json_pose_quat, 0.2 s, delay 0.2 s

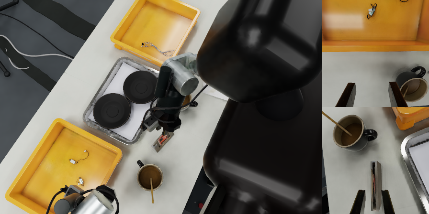R 227 27 106, -5 55 -83, 92 -30 -25, 23. L 283 337 152, 10 -6 -99, 1 -100 6, 48. Camera 143 203 959, 14 -28 -95, -89 -45 0
{"right": {"position": [0.227, 0.027, 0.106], "rotation": [0.254, -0.793, -0.536, -0.139], "gripper": 0.023}, "left": {"position": [0.283, 0.337, 0.152], "rotation": [0.030, 0.998, 0.006, 0.050], "gripper": 0.048}}

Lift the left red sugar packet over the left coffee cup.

{"right": {"position": [0.225, 0.040, 0.104], "rotation": [0.260, -0.779, -0.551, -0.145], "gripper": 0.022}}
